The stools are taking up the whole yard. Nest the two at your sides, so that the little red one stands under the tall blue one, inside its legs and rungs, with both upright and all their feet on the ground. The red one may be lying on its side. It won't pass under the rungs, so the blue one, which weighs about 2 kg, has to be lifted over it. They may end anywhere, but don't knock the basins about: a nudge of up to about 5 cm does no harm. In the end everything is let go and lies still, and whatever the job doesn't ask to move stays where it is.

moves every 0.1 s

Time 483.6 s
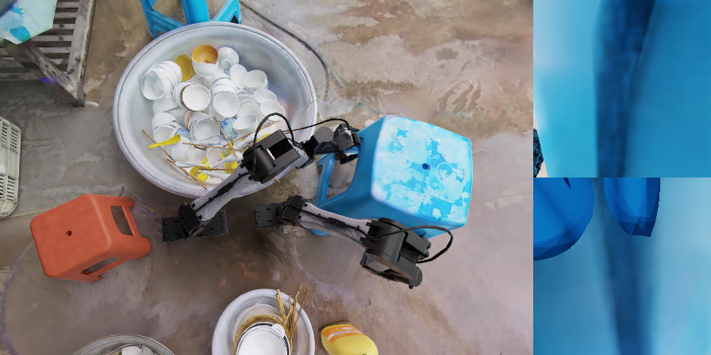C573 R642715269569511572573495431091 L601712346598509517516510402090

R510497492497504498500 L498512506496495505500
R509497492497504498500 L498512506496495505500
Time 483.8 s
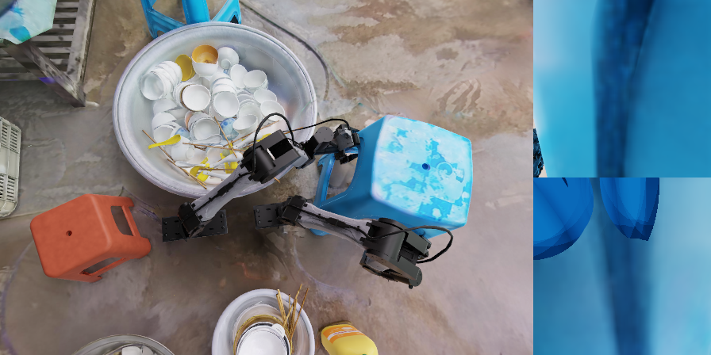C573 R642715269569511572572495431090 L602712346598509518517510402089

R509497492497504498500 L498511506496496504500
R509497492497504498500 L498510506496496504500
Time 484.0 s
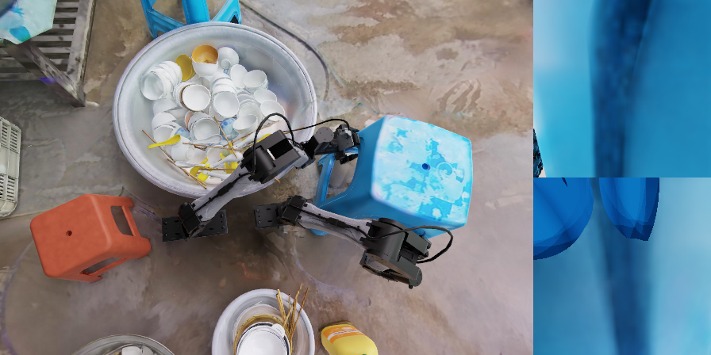C573 R642715269569511572572495431090 L602712346598509518517510402089

R509497493497504498495 L498510506496496504495
R509497493497504498495 L498510506496496504495
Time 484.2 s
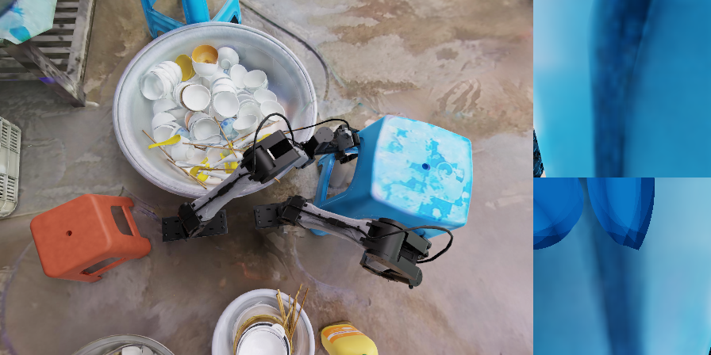C573 R643715268569511571572495431087 L602712346598509518517510402086

R508497493498503498500 L498510506496496504500
R507497494498503499500 L498510506496496504500
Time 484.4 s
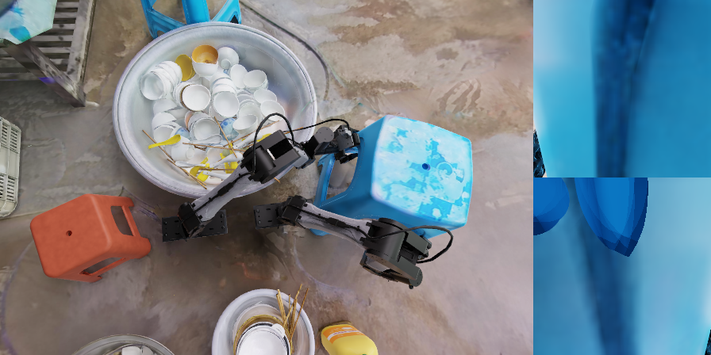C573 R643715268570511571572494430086 L601713346598510518518509402085

R507497495498502498500 L498509505496497504500
R506498495498502499500 L499506504497497502500
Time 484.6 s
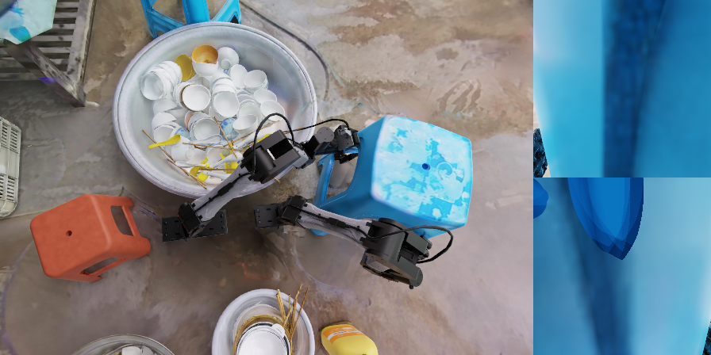C573 R643715268570511571571494430086 L601714347597512519518509402085

R506498495498502499460 L499504502498498501460
R506498495498502499460 L499504502498498501460
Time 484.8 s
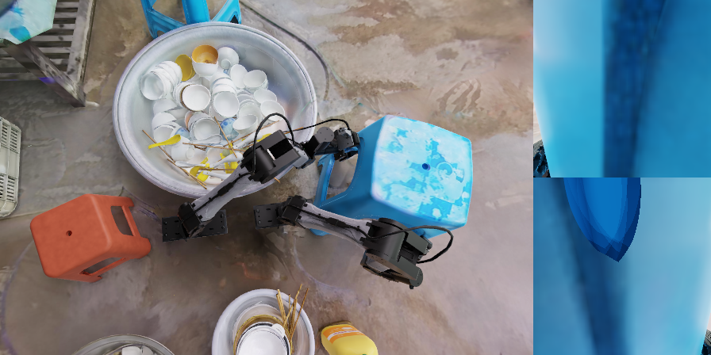C573 R644715267571512570570493429058 L601714347597512520519509402056

R506498495499502499460 L499504503498498501460
R500499500501499500460 L500504500497499501460
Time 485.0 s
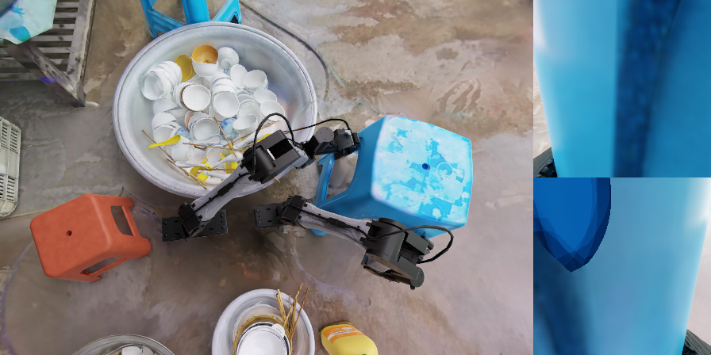C573 R645715267572512568569491428049 L601714348597512521520509402046

R500499500501499501460 L500504500497500501460
R499499501501499501460 L499504500497500501460
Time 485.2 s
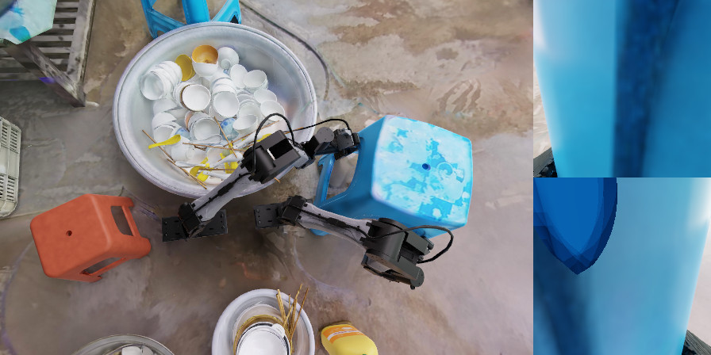C573 R645715267572512568569490428048 L601714348597512521520510403046

L499504500497500501490
L499504500497500501490
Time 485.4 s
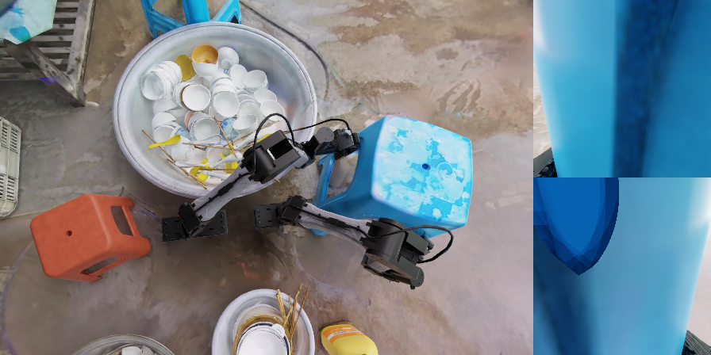C573 R645715267572512568569490428048 L601714348597512521520510403046

L499504500497500501490
L499504500497500501490
R499499501502499502490 L499504500497500501490
R499499501502499502490 L499504500497500501490
R499499501502499502490 L499504500497500501490
R499499501502499502490 L499504500497500501490
R499487502499496495490 L501473501504502492490
R500474503495493488490 L503441502511503483490
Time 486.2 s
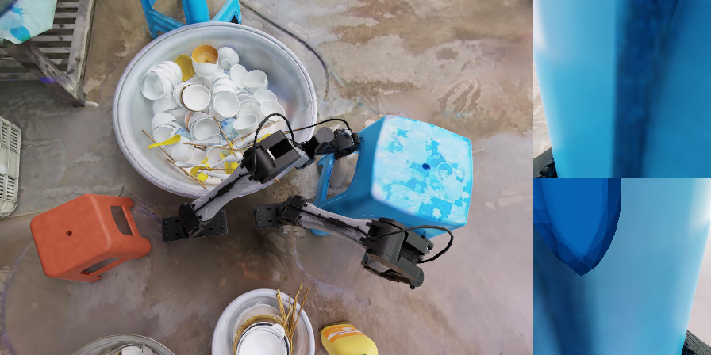C573 R645715266573512568569489428047 L601714348597512521520510403046

R500466503493491483490 L502418503516504477490
R501457503491489480490 L501395505520504472490
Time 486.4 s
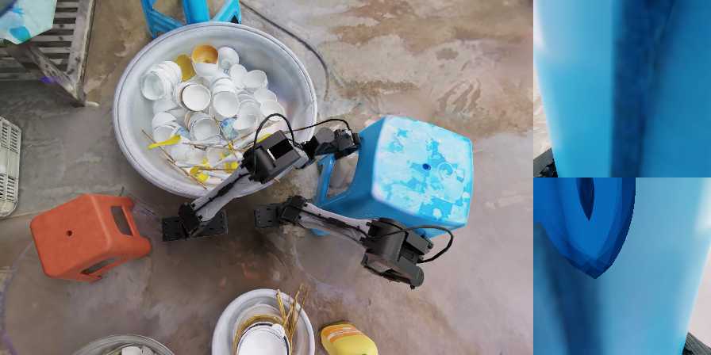C573 R645714266573512567568487428046 L601714348597512522521510403045

R500452503492488481490 L501383503521505470490
R500446504492488480490 L500370503523505468490
R499428505492487480490 L499352501523505468490
R499410506492487479490 L497334500523505467490
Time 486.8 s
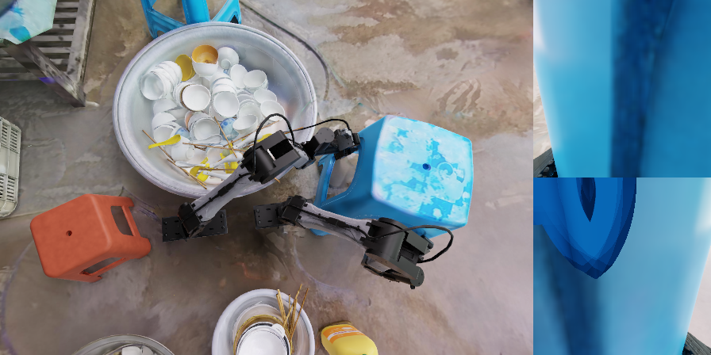C573 R645714266573512567569487428046 L601714348597512522521510403045

R498398506491487478490 L495322499524505467490
R497389506491487477490 L494311498525506466490
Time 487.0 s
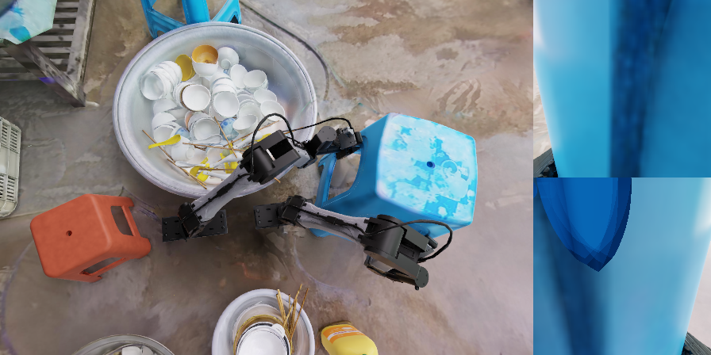C573 R646709266573513567568486428046 L602710347597513522521510403045

R494394508491486476490 L491313498526506464490
R493405509491486476490 L489322498525506464490
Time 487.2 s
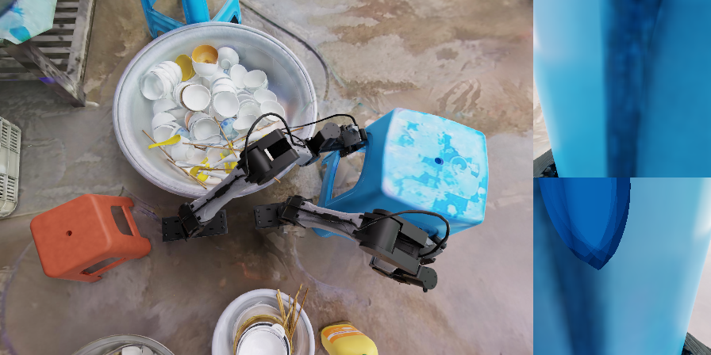C573 R647702266574512566567485428046 L603703347597512522521510403044

R491421510491486477490 L487336499525506465490
R491431510491486478490 L486344500525505466490
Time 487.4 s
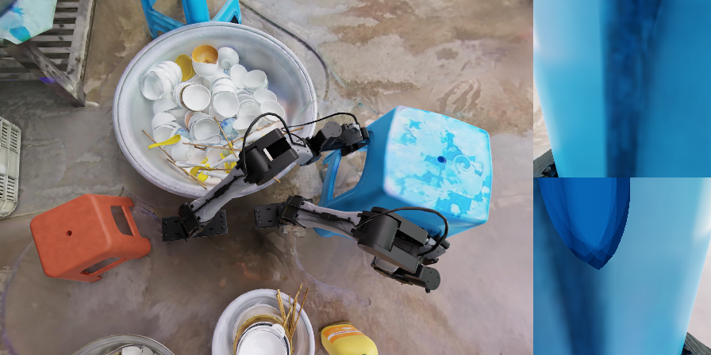C573 R647700266574512566567484428046 L603702347597512522521510403044

R491433510491486478490 L486346500525505466490
R491432510491486478490 L486346500525505465490
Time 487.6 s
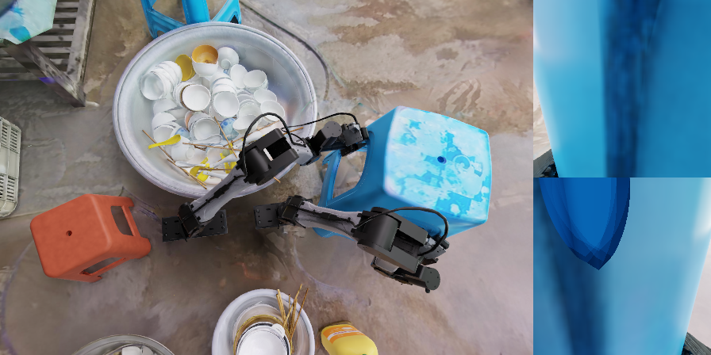C573 R647701266574513566567485428046 L603702347597512522521510403044

R491431510492486477490 L486345499525505465490
R491430510492486477490 L486344499525505465490
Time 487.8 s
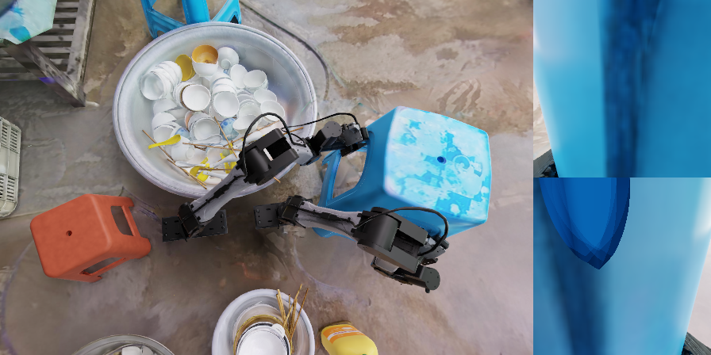C573 R647701266574513566567485428046 L603703347597513522521510403044

R491430510492486477490 L486344499525505465490
R491430510492486477490 L486344500525506465490
R492428511493485480490 L487343501524505466490
R492425511495486482490 L488343502522504468490
R494412514496485483490 L489331503521504469490
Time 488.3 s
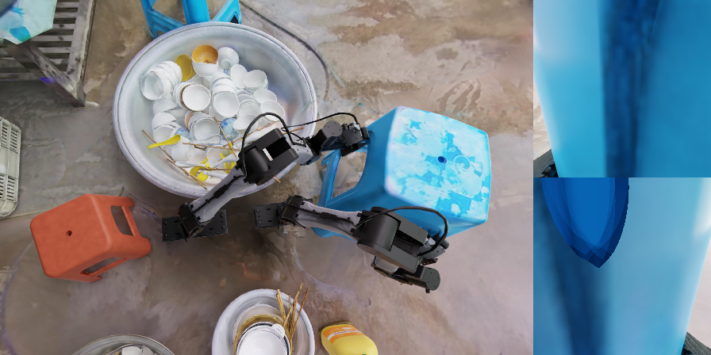C573 R647701266574514566567486428045 L603702347597514522520510403044

R496398516497484484490 L490319504521503469490
R499375519498483484490 L490298504520502468490
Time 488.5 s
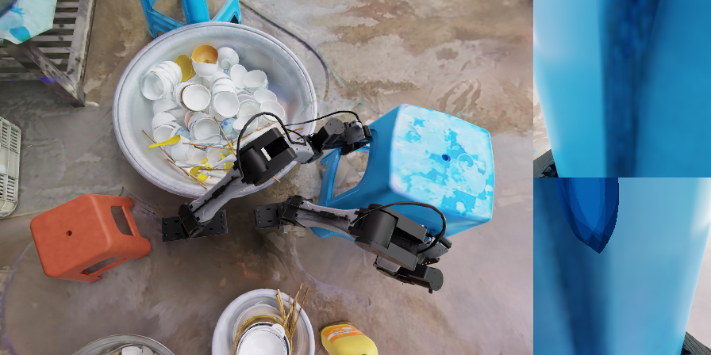C573 R647698266574516565567487427045 L603699347596517522521509403044

R501356522498482483490 L490280505521501467490
R499368520498482481490 L490291504522502466490
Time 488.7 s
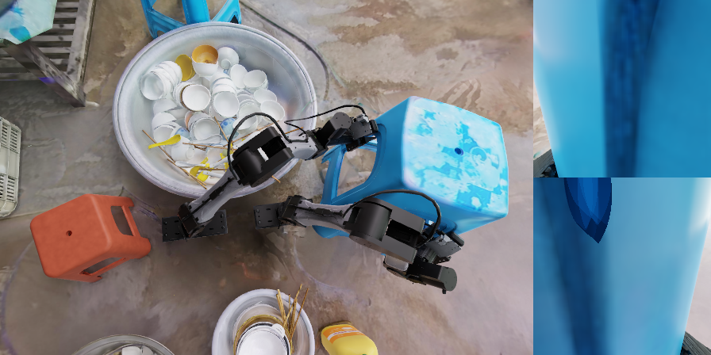C573 R650689268573516566568487428045 L605690348595519524522509403044

R496357522499482481490 L486282503522502465490
R492352524500481482490 L482278501521502466490
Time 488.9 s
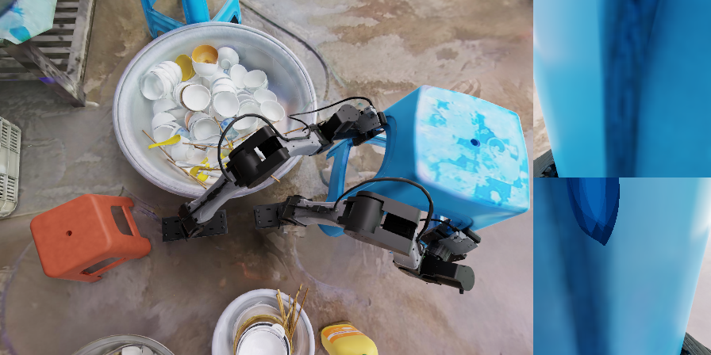C573 R653679269572516567569486429044 L606681349595518525523509403044

R489371521500482483490 L480296499521502467490
R487355524499482480490 L473280498522502465490
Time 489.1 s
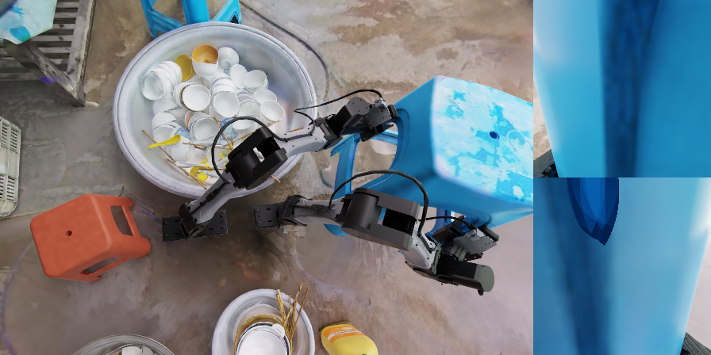C573 R656671270571516568570487430044 L608672349595519526525510404044

R484341527498482478490 L467267497523502464490
R482355526498483478490 L467282497522502464490
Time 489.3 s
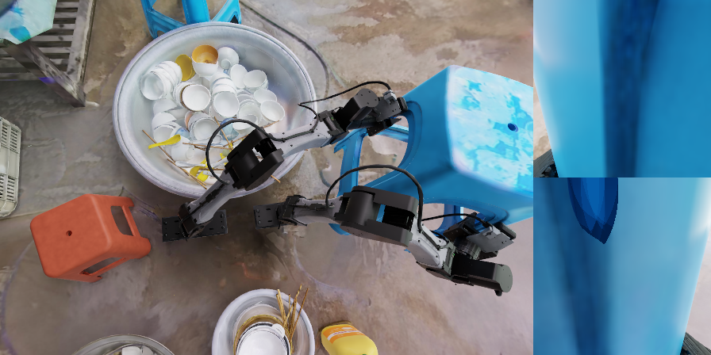C573 R659662272570516570571488431044 L610662350594519528526510404044

R476349542497481473490 L452274505525501460490
R469375537496483474490 L449301503525502461490
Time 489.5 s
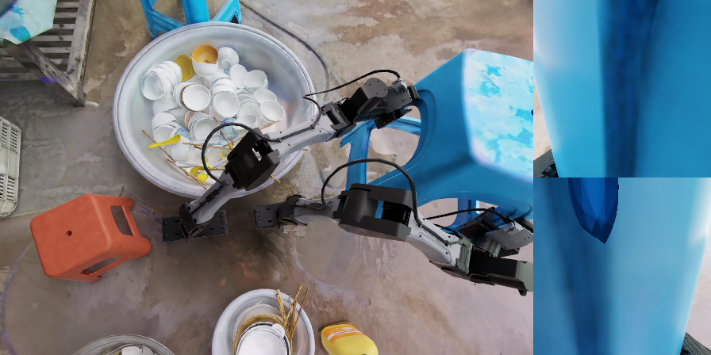C573 R660652274569514571572487432044 L610652352594517529528511405044

R468371551495481472490 L438291511527500460490
R468384544494482472490 L441305507527501460490
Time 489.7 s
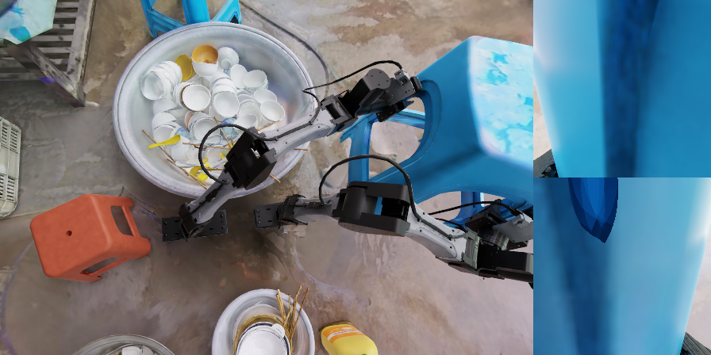C573 R661647279567514573575488434044 L608646355593517533531512406044

R461386563495480471490 L429308519528499460490
R455391579496479469490 L419318530529498460490
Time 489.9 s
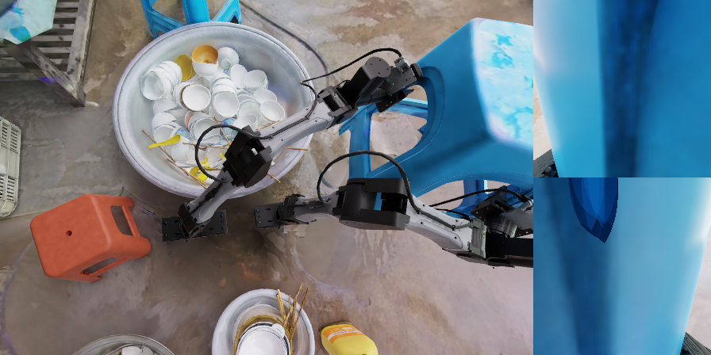C573 R661643287563513576577488438044 L605642361591516537536512407044

R446398592497477470490 L408324538530496461490
R439401600499476470490 L399325542532494463490
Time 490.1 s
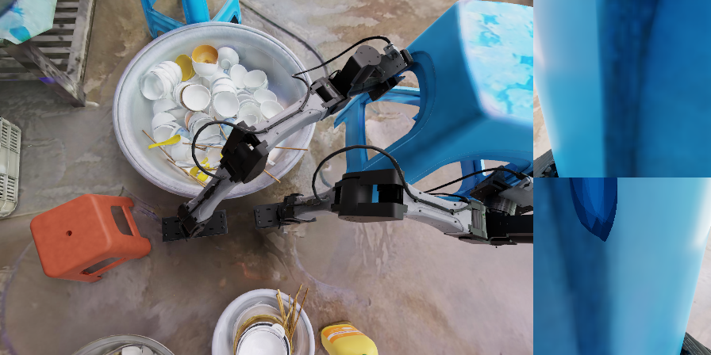C573 R659640302558513580581486444044 L598641371589516543542510410044

R429404597501476470490 L391326537534493465490
R423403589504476470490 L389324528537494467490
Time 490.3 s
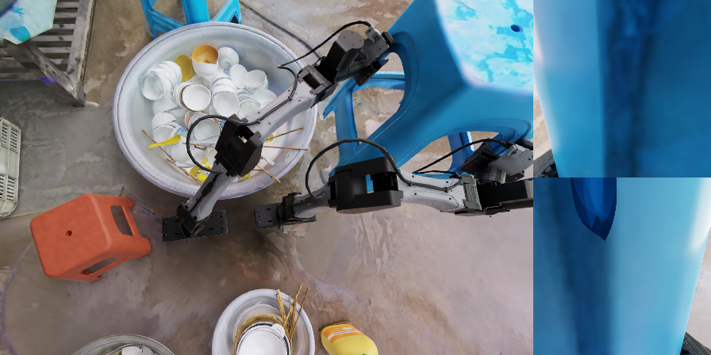C573 R654640320551515585586485451044 L587642384585517550550509414044

R416400579506476470490 L386323515539494468490
R412395572509476469490 L384320507541494469490
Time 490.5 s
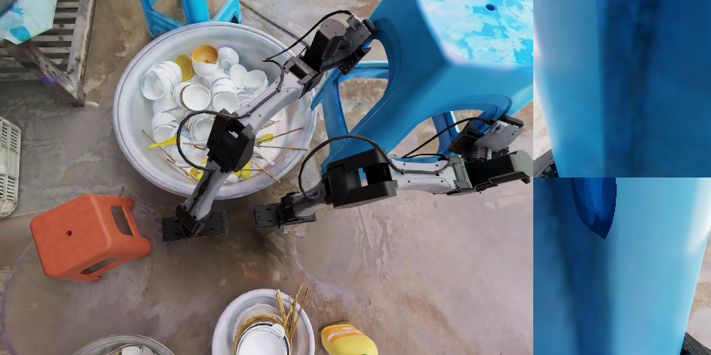C573 R647641334544516588589486458044 L576642393581518556556509418044

R404392566512475469490 L380320499543493471490
R399390562514475469490 L378321494545493472490
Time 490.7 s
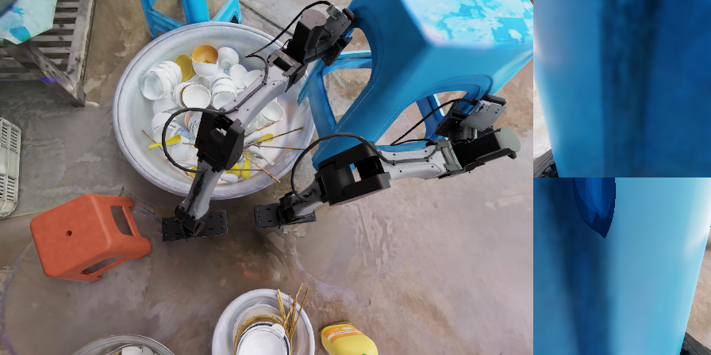C573 R638640347537517591593486465044 L562641400576519563562509422044

R394389555516475469490 L377324486546493474490
R392388549519475470490 L378327479547493476490
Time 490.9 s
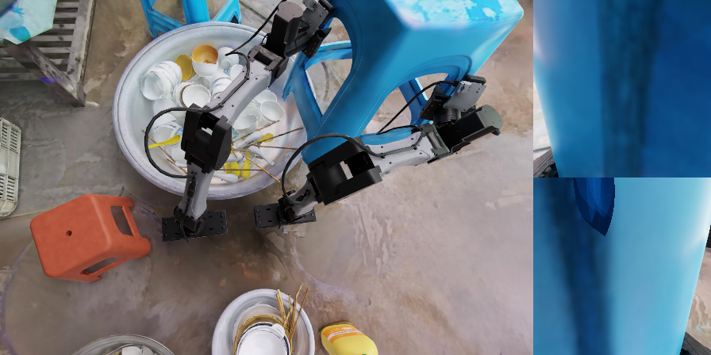C573 R626639359529517594595486473044 L546640405570519569569509428044

R388389539521475471490 L379331469548494479490
R386389532523474472490 L381334462548494482490
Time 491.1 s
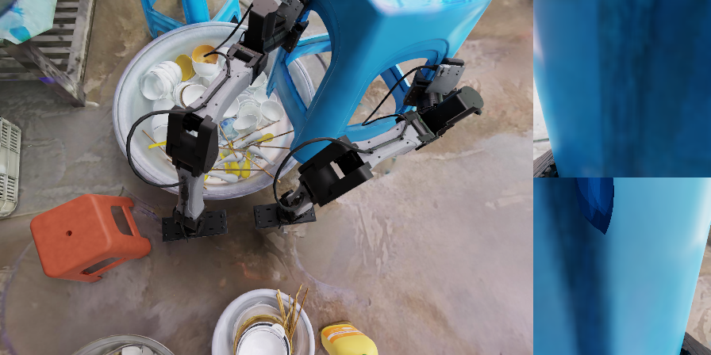C573 R613638369521518596597486481044 L530639408564519575575509434044

R385389522525474473490 L385338453549494485490
R385388515527474474490 L389343447549494488490
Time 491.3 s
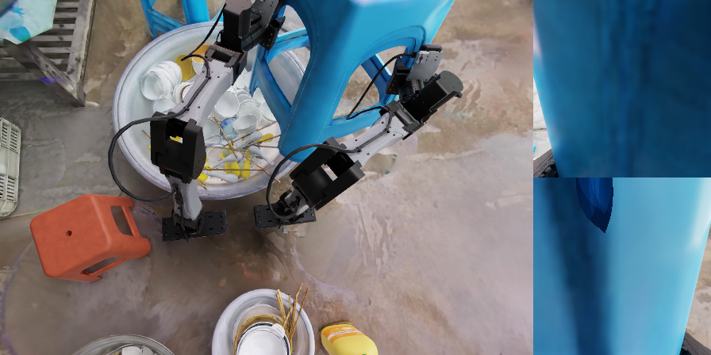C573 R599637377512517598599487490044 L513637408557519580580509441044

R384389506529475475490 L393349439549495490490
R385389500530475477490 L398354435548495493490
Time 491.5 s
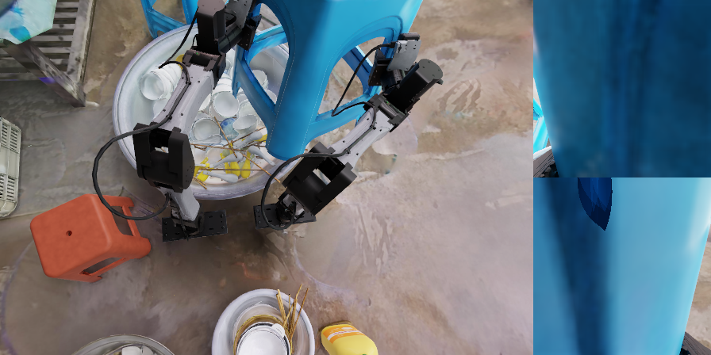C573 R585635383503517599599487499044 L496636406550519585585509448044

R386390494532475479490 L404360429547495496490
R389390489533474480490 L410365426547495499490
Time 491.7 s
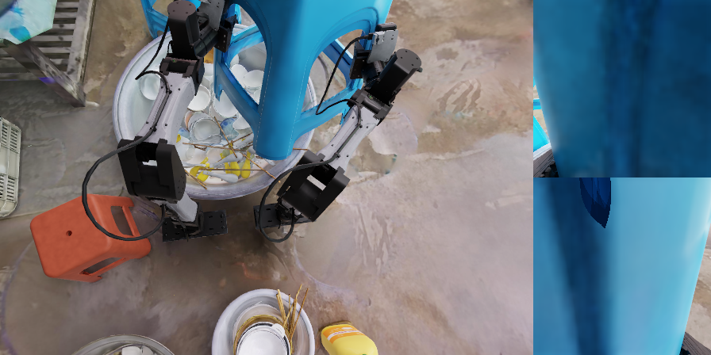C573 R570634387495516599599487508044 L479634402542518589589510456044

R391391484535474483490 L416371421546495502490
R393391481536474485490 L421377420544495506490
